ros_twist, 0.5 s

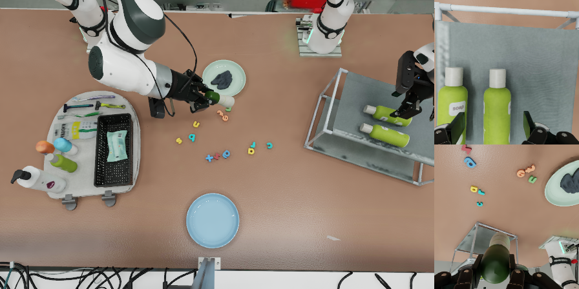R 476 4 317, -15 69 -70, -97 -22 0, 37. L 482 602 279, -2 -6 -100, -96 29 0, 76. Camera 882 21 1035, -33 0 -95, 0 100 1

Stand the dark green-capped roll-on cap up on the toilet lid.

right_twist: {linear: {x: 0.000, y: 0.000, z: 0.000}, angular: {x: 0.00, y: 0.00, z: 0.00}}
right_gripper: {position: 0.000}
left_twist: {linear: {x: 0.000, y: 0.012, z: 0.000}, angular: {x: 0.01, y: -0.02, z: -0.01}}
left_gripper: {position: 0.076}
